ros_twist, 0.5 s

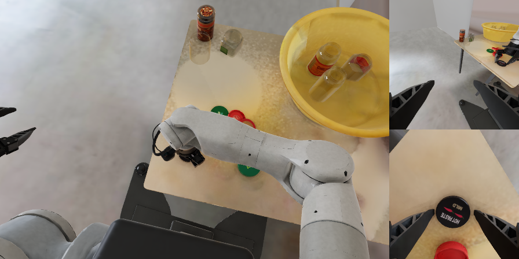R 316 56 13, 1 -2 -100, 64 77 -1, 82. L 249 505 202, 72 -40 -57, -49 -87 0, 82. Camera 103 -9 860, 32 7 -94, 22 -98 0

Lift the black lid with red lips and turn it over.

right_twist: {linear: {x: 0.003, y: 0.000, z: 0.022}, angular: {x: 0.01, y: 0.00, z: 0.00}}
right_gripper: {position: 0.081}
left_twist: {linear: {x: 0.000, y: 0.000, z: 0.000}, angular: {x: 0.00, y: 0.00, z: 0.00}}
left_gripper: {position: 0.082}
